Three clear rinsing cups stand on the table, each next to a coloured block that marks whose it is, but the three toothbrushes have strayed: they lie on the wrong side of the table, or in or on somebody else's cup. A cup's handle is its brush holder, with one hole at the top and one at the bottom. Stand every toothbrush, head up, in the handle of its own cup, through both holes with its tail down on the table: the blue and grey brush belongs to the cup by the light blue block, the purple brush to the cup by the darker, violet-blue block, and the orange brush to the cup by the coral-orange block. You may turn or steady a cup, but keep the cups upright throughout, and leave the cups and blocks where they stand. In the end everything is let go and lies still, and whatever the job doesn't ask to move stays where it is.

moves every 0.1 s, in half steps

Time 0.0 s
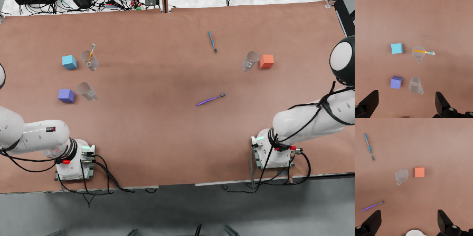C571 R629644436500600494600499498089e625603327 L359649430498600496599502514089e361603316

L504516506500500500460
L505532512500500500460
L513564525496488498460
L518590535494476496471
L526612541486456491488
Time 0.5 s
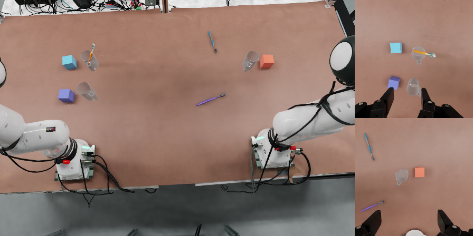C571 R629644436500600494600499498089e625603327 L359657432499600494598502521044e361604320

L532620546483440487495
L536622546477428487500
L533620548475424487500
L531614548472422490500
L529608552470422492500
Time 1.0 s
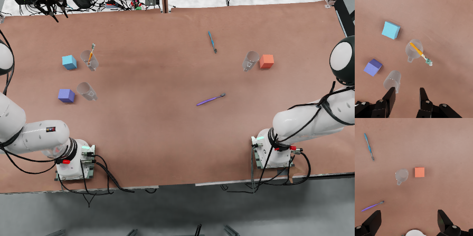C571 R629644436500600494600499498089e625603327 L364682438511597479578504562042e358610334

L531606552468422494500
L533606550466424496500
L536610544464428498500
L538614538462432500500
L538610530470450500500
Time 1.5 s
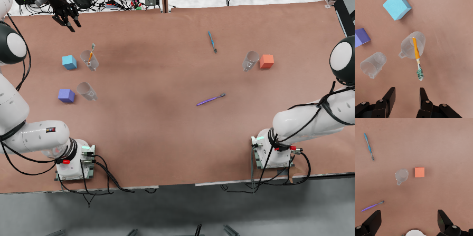C571 R629644436500600494600499498089e625603327 L368703444524592469544519588042e355620349

L537604522478468501500
L531576514490482499500
L528552510496490500500
L520520507
L514500503
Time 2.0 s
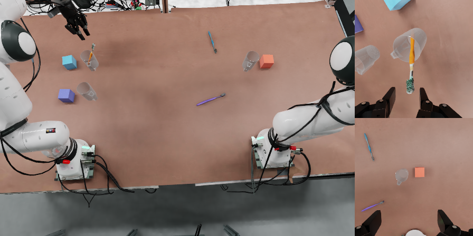C571 R629644436500600494600499498089e625603327 L373720446527589462533528590042e355629357

L510492503
L508492502
L508492502
L508492502
L506492502
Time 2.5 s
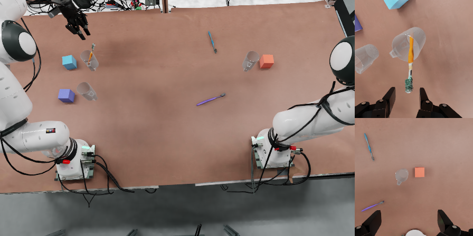C571 R629644436500600494600499498089e625603327 L373720446528589463532528591042e355629357

L504492500
L502492498
L500494496
L500498496
L500500496
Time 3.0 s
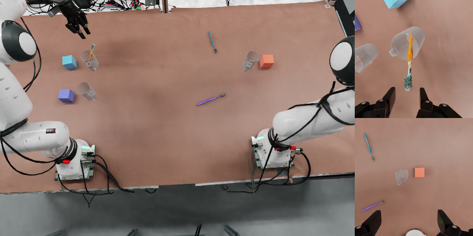C571 R629644436500600494600499498089e625603327 L374719447528589464531527591042e356628357

L500502494
L500504494
L500502496
hold
hold
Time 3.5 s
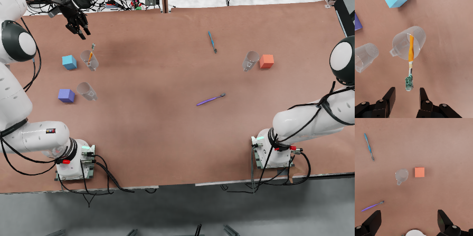C571 R629644436500600494600499498089e625603327 L374720446528589463531528591042e356628357

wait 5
L502510496
L506520492
L513538485502502502500
L519552477
L521558473
L522556469500504504500
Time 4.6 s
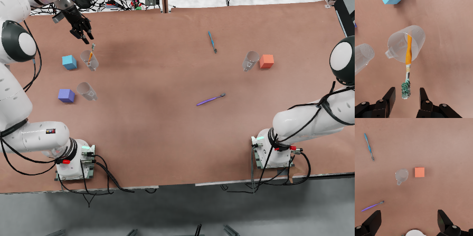C571 R629644436500600494600499498089e625603327 L376726445528589464531527591042e357627356

L515544473
L511534479
L507524484
L505518488
L502510492
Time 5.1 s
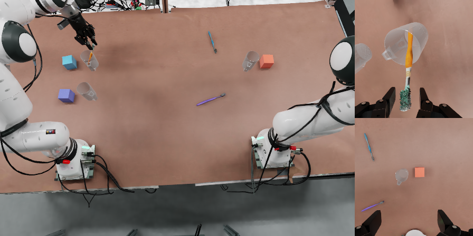C571 R629644436500600494600499498089e625603327 L378734441527589464530528591042e358626355

L502504496
hold
hold
hold
hold
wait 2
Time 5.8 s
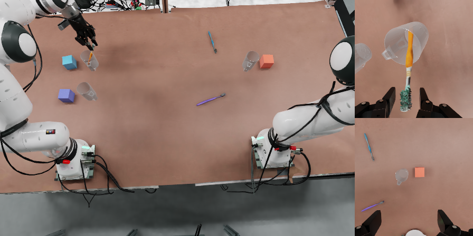C571 R629644436500600494600499498089e625603327 L379735440526589464531528591042e358626355

hold
hold
hold
hold
R488506499500500500460 L496500500502500500460
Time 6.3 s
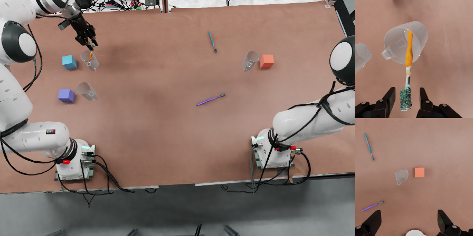C571 R629644436500600494600499498089e625603327 L379735440526590464531527591041e358626355

R476512497500500500460 L496500500502500500460
R448526493500502500460 L496500500500500500460
R426538492500504502469 L498500498500500500477
R397552484502514506484 L498500498500500500490
R379560477501522510493 L498500498500500500490
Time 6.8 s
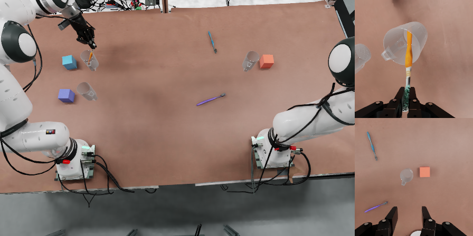C571 R621649437501600493600499497042e624603327 L379735440526590465531527591011e358626355

R369562471501534516500 L498482498500500500490
R370562465499544522500 L498464500
R374558463499552526500 L498430500
R378558463497558526500 L498402496
R380558463492560528500 L498380496
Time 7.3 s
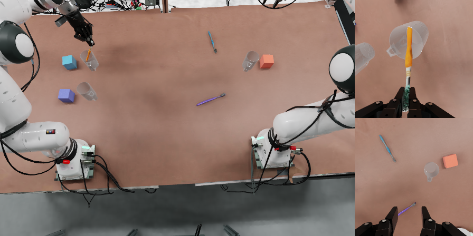C571 R596661435487599492595510472042e623602323 L379728440526590465532526591011e358623353

R380558463490560528500 L500370500
R380556463488560527500 L522364499
R380556465486560527500 L544364496496496500490
R380554465485560527500 L597396489498492496490
R380554465483558527500 L639430482500486492490
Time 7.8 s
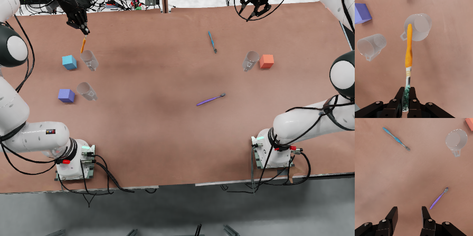C571 R571675432466594492574521436042e621601320 L385703439526591467533524591011e360617345

R382554468479558527500 L676466475503480482490
R382554468477558527500 L690490468505474476490
R383554470475556527500 L690506464508470470490
R383554474473556527500 L682508460508468468490
R383556478471554526500 L677508458506468468490
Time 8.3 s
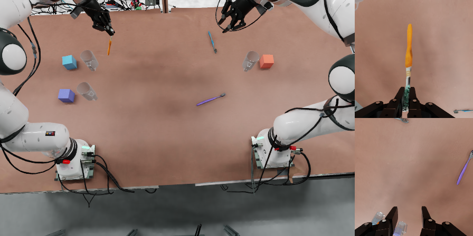C571 R548686427449585493544519412042e619602320 L420702434543587476524514596011e365612337

R381558482467552526500 L675508457506466468490
R379562485465550526500 L676508460506466466490
R379564487463548526500 L676510462504468466490
R374568489467542522500 L676512464502468466490
R372570489471536518500 L676512468502470464490
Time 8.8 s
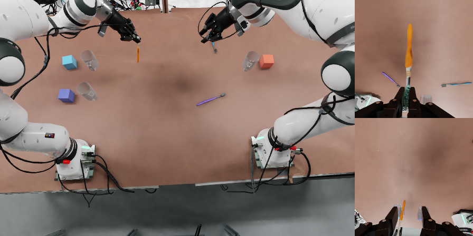C571 R528697423435575493517506402042e616603325 L450705427561578489511506599011e370608331

R372570489477526513500 L676512471502472464490
R372570489483518509500 L676514473502476464490
R384560496490512507500 L661514481502480472490
R396548502494508506500 L651516488499486478490
R419532510496508504500 L620514501497490484490
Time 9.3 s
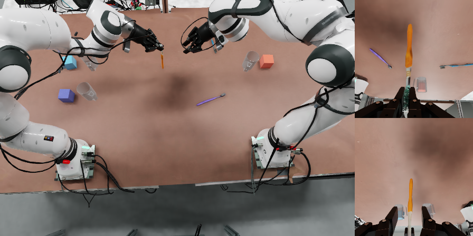C571 R506712419431572493508497400042e608607336 L481709418573568501498501600011e376609330

R439520513496506504500 L598510511495494486490
R461506514498506506500 L567500526495494486490
R475496513498506506500 L548494533495494486490
R483490511498506504500 L536490532495494488490
R485488509500504504500 L535490528495496488490
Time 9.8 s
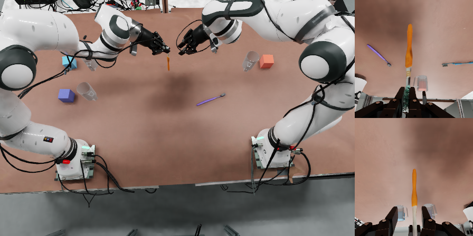C571 R501715420431572493507496400042e605609340 L487711417574567501498501600011e379611333

R485488509 L533490526495496488490
R488490507 L533490526495496488490
R488492505 L529492524497496490490
R492496504 L523494517496498494490
R494500502 L515494511
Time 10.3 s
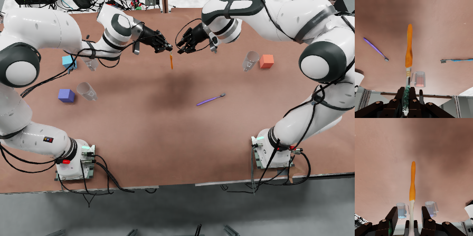C571 R500714420429571494506497400042e605609340 L491710420577563501496503600011e380613336

L508494504
L500494498
L496496494
L494496494
L494496494
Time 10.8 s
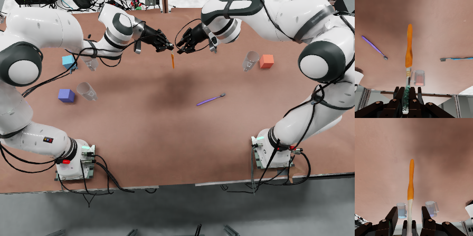C571 R500714421429570494505496400042e605609340 L492710421578563501496503600011e380614337

L494496494
L494496494
L494496494
L494496494
L494496494
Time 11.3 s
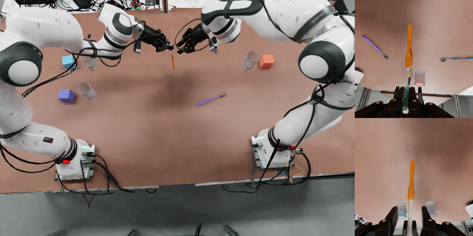C571 R499714421429570494505496400042e605609340 L492710421578563501496504600011e380613337

L494498494
L494500494
L494504496
L494504496
L496504498
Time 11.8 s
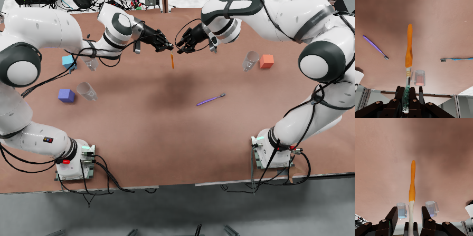C571 R499714421429570494505496400042e605609340 L492710420578563501495504600011e380613336

hold
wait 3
R494508498
R488516495498500500500
R474532493496500498500
R460548492494500498500
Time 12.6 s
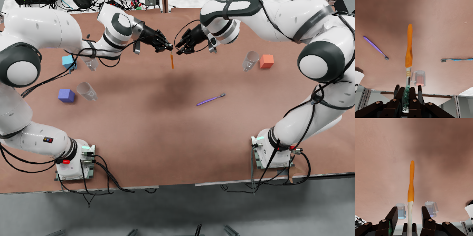C571 R498716419430571493505495400042e604610341 L491710420577563501495504600011e380613336

R454554496
R452556499
R458546506
R466534508
R477520509
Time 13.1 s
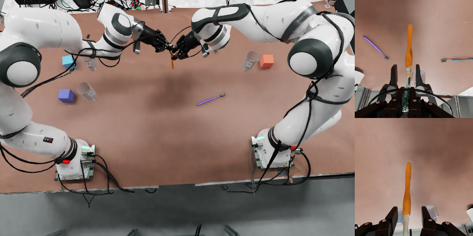C571 R492724418431572492505493400042e600613346 L491710420577563501495504600011e380613336

R487508509
R494502508
R496500506
R496502504
R498502504
R498504504
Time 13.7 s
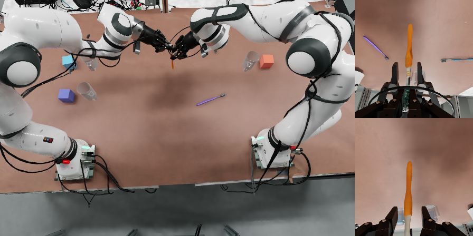C571 R490724419430571492505493400042e599614347 L491710420577563501495504600011e380613336

R498504504
R498504502
hold
hold
hold
hold
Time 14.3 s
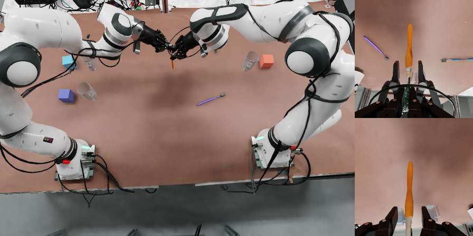C571 R490725419430571492505493400042e599615347 L491710420577563501495504600011e380613336

hold
hold
R500498500500500500460
R502498500500500500460
R502498500500500498460
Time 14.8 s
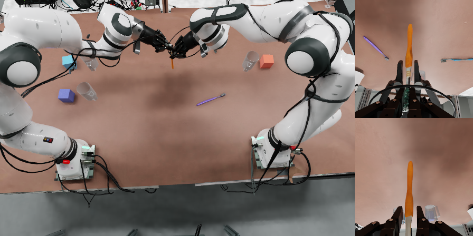C571 R490725419430571492505494400020e599615347 L491710420577563501496504600011e380613336

R502500500500500498474
R502500498500500498487
R502500498500500498487
R502500498500500498487
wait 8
L500500502500500498532
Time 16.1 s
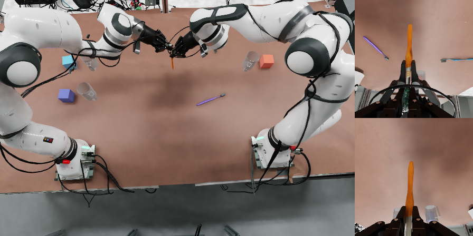C571 R490725419430571492505494400013e599615347 L491710420577563501496504600011e380613336

L500500502500500498532
L500500500500500498531
L500500500500500500519
R504498502 L500502500500500500506
R504498502
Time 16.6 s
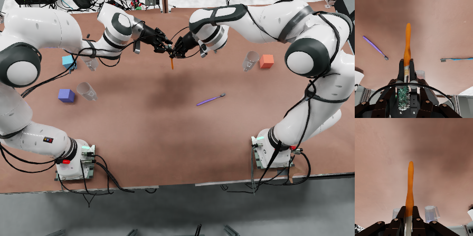C571 R490725419431572492505494400013e599615347 L491709420577563501496504600042e380613336

R504498502
R504498502
R504498502
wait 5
L492496500
L484490499
R516492499 L470478498
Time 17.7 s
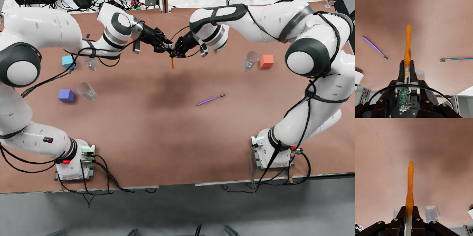C571 R490725419431572492505494400013e599614347 L491709421577563502495503600042e379613335

R532484500 L456464496
R568470500498502500490 L447442489
R602460500 L441426483
R640454500502506500490 L443424477
R664452497506510500490 L449428471
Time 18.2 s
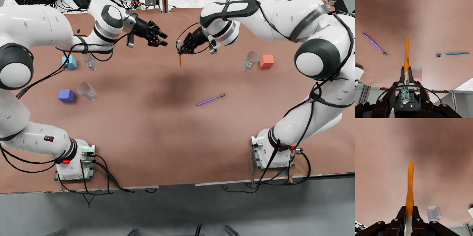C571 R504720422431572494501493400013e605610341 L484700424579561503495502600042e377610331

R677454492508512500490 L460446470
R679456488510514503490 L468460470496502506500
R675458485510514505490 L475478473496502506500
R671460487512516507490 L479490475496502506500
R669464491512516509490 L481496477496500504500
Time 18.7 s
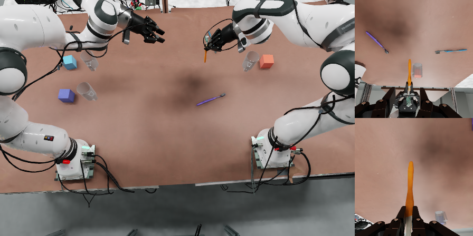C571 R539714422433574504491496401013e616603324 L482694423579562503496501600042e375607327

R667466493512518509490 L483498477494500504500
R666470497514518509490 L483496477494500504500
R664472499514516509490 L483492479496500504500
R664478499514514509490 L485492481
R666482499514514507490 L489492485
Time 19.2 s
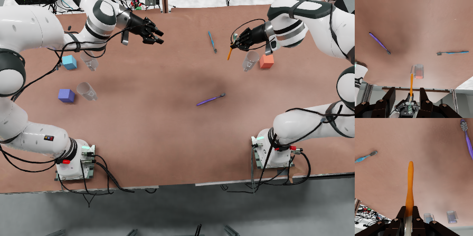C571 R572710423432571516477500403013e624601310 L480694421578562502496503600042e375607325

R666492499512510505490 L492496492
R662500501512506503490 L496500496
R636512501510500503490
R610524506508498500490 L502504504
R570532508506496500490 L504502504
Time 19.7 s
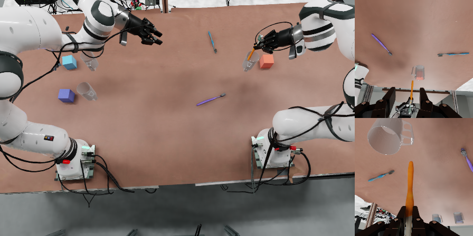C571 R600711421431569523471502404013e627601306 L479693419577563502495503600042e374606323

R542542510506494498490 L504502504
R519538513504494498490 L504502504
R511528515504494498490 L504502504
R509516519504496498490 L504502504
R509508521506496500490 L504502504
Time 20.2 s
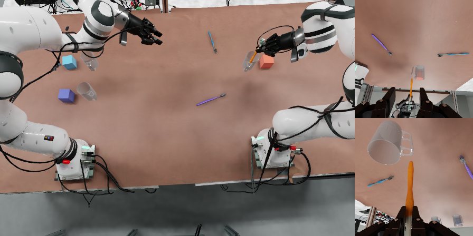C571 R603716420431570521472501404013e628601309 L479693419577563502495503600042e374606323

R509504521508496500490 L504502504
R509504523508496500490 L504502504
R507502520506498500490 L504502504
R503502520 L504502504
R499500516 L504502504
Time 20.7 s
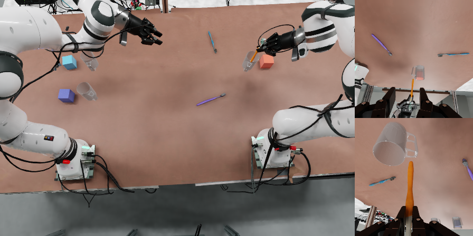C571 R604716422432570522474504404013e628601311 L479694419577563501495503600042e374606323

R497500510 L504500504
R496498504 L504498504
R496496500 L504498504
R496496498 L504498504
R496496496
